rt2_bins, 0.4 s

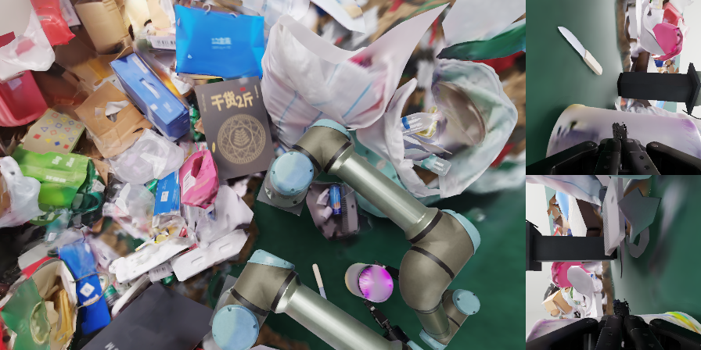R -453 -82 105, 97 -13 -22, -21 4 -98, 1. L -456 69 106, 81 -54 -24, 21 -11 97, 0. Camera 12 -14 1308, 8 -21 -98, -94 -35 0

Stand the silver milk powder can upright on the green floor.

0 127 129 125 127 127 128 255 127 129 125 127 127 128 255
